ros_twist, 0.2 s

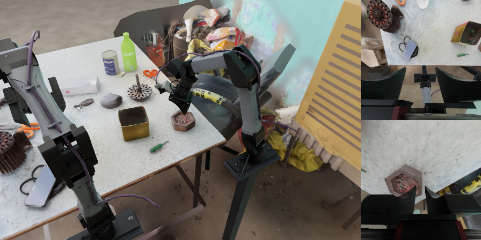R 355 -190 50, 18 20 -96, 74 -67 -1, 26. L 273 352 310, 49 1 -87, 1 -100 0, 87. Camera -426 276 829, 64 -36 -68, -49 -87 0

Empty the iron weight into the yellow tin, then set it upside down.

right_twist: {linear: {x: -0.002, y: 0.001, z: 0.002}, angular: {x: 0.00, y: 0.00, z: -0.04}}
right_gripper: {position: 0.022}
left_twist: {linear: {x: 0.000, y: 0.000, z: 0.000}, angular: {x: 0.00, y: 0.00, z: 0.00}}
left_gripper: {position: 0.085}
